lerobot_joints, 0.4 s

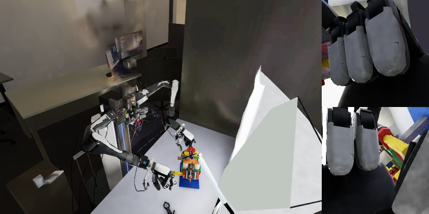R joints -43 -50 44 43 48 -129, 446 -226 124, 27 8 -96, -90 -34 -28, 52, tips 32 112 77, 35 35 82, 22 77 10, 38 76 -3, 52 74 -17. L joints 45 -55 39 -83 -61 85, 400 134 93, 29 -80 -53, 90 42 -15, 30, tips 32 -97 75, 33 -40 76, 21 -71 12, 35 -70 -1, 51 -70 -13. Camera 782 -809 1092, -45 72 -53, 85 53 0
{"right_j1.pos": -43.0, "right_j2.pos": -50.2, "right_j3.pos": 43.7, "right_j4.pos": 43.4, "right_j5.pos": 48.1, "right_j6.pos": -129.1, "right_grip.pos": 55, "right_thumb_x.pos": 31.6, "right_thumb_y.pos": 112.1, "right_thumb_z.pos": 76.8, "right_index_x.pos": 34.8, "right_index_y.pos": 35.1, "right_index_z.pos": 82.3, "right_middle_x.pos": 22.3, "right_middle_y.pos": 77.3, "right_middle_z.pos": 9.7, "right_ring_x.pos": 38.2, "right_ring_y.pos": 75.7, "right_ring_z.pos": -3.1, "right_little_x.pos": 51.8, "right_little_y.pos": 74.1, "right_little_z.pos": -17.4, "left_j1.pos": 44.7, "left_j2.pos": -55.3, "left_j3.pos": 38.5, "left_j4.pos": -82.8, "left_j5.pos": -60.6, "left_j6.pos": 84.6, "left_grip.pos": 32, "left_thumb_x.pos": 32.4, "left_thumb_y.pos": -96.6, "left_thumb_z.pos": 74.6, "left_index_x.pos": 33.4, "left_index_y.pos": -40.1, "left_index_z.pos": 76.4, "left_middle_x.pos": 21.2, "left_middle_y.pos": -70.9, "left_middle_z.pos": 11.6, "left_ring_x.pos": 35.5, "left_ring_y.pos": -69.9, "left_ring_z.pos": -0.7, "left_little_x.pos": 51.1, "left_little_y.pos": -69.6, "left_little_z.pos": -12.6}

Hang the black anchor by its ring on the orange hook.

{"right_j1.pos": -49.7, "right_j2.pos": -54.7, "right_j3.pos": 50.4, "right_j4.pos": 31.0, "right_j5.pos": 45.9, "right_j6.pos": -133.8, "right_grip.pos": 52, "right_thumb_x.pos": 31.4, "right_thumb_y.pos": 112.8, "right_thumb_z.pos": 76.9, "right_index_x.pos": 34.8, "right_index_y.pos": 34.9, "right_index_z.pos": 82.3, "right_middle_x.pos": 22.3, "right_middle_y.pos": 77.3, "right_middle_z.pos": 9.8, "right_ring_x.pos": 38.3, "right_ring_y.pos": 75.7, "right_ring_z.pos": -3.1, "right_little_x.pos": 51.8, "right_little_y.pos": 74.1, "right_little_z.pos": -17.4, "left_j1.pos": 44.7, "left_j2.pos": -55.3, "left_j3.pos": 38.5, "left_j4.pos": -82.8, "left_j5.pos": -60.6, "left_j6.pos": 84.6, "left_grip.pos": 38, "left_thumb_x.pos": 32.5, "left_thumb_y.pos": -96.0, "left_thumb_z.pos": 74.4, "left_index_x.pos": 33.4, "left_index_y.pos": -40.8, "left_index_z.pos": 76.2, "left_middle_x.pos": 21.3, "left_middle_y.pos": -70.9, "left_middle_z.pos": 11.7, "left_ring_x.pos": 35.5, "left_ring_y.pos": -69.9, "left_ring_z.pos": -0.6, "left_little_x.pos": 51.1, "left_little_y.pos": -69.6, "left_little_z.pos": -12.6}
